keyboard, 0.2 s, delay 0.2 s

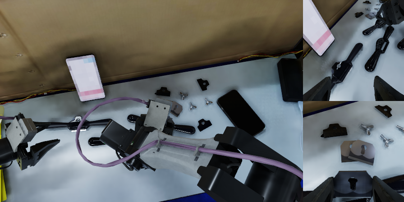R 31 697 259, 33 62 72, 94 -12 -33, 43. L -261 629 194, 74 44 51, 57 -1 -82, 49. Camera 739, 0 91 42, 100 0 0

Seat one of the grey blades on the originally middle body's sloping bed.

R> a1 x5
